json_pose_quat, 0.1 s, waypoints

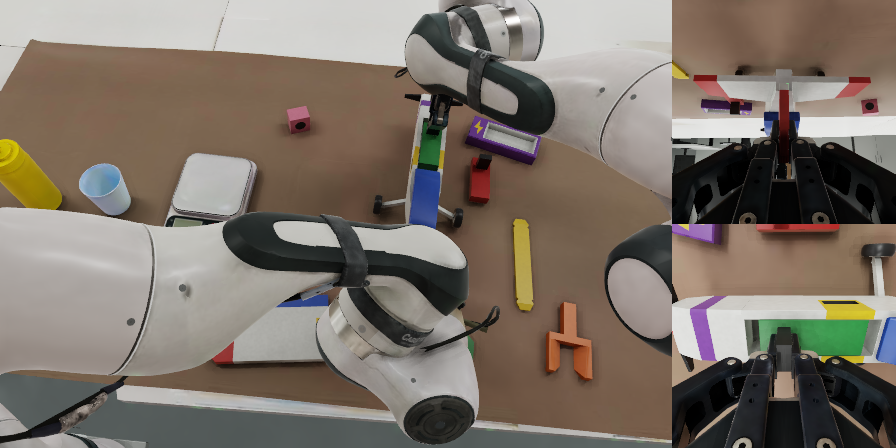R 635 -134 137, 0 0 -100, -100 9 0, 13. L 348 -107 153, 81 -4 -59, 5 100 1, 9. Camera -4 8 856, 49 3 -87, 9 -100 2
{"right": {"position": [0.635, -0.134, 0.137], "rotation": [0.000, -0.674, 0.739, 0.002], "gripper": 0.013}, "left": {"position": [0.348, -0.107, 0.153], "rotation": [0.453, 0.026, 0.891, -0.010], "gripper": 0.009}}

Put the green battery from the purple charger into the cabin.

{"right": {"position": [0.634, -0.131, 0.101], "rotation": [0.002, -0.676, 0.737, 0.003], "gripper": 0.000}, "left": {"position": [0.347, -0.108, 0.153], "rotation": [0.454, 0.027, 0.891, -0.011], "gripper": 0.000}}
